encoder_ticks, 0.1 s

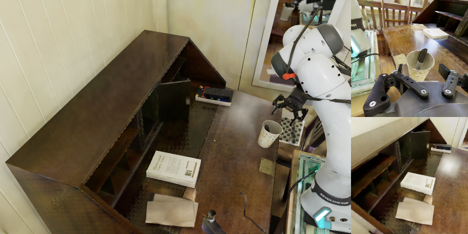R joints -27 50 -59 -114 53 61 -11, 196 -307 84, 37 85 -38, 93 -35 12, 86. Camera 315 693 901, 27 -69 -67, -93 -37 0
1736,2620,1382,752,2656,2742,1919,86

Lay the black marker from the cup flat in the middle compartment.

1850,2548,1320,739,2564,2808,1870,45
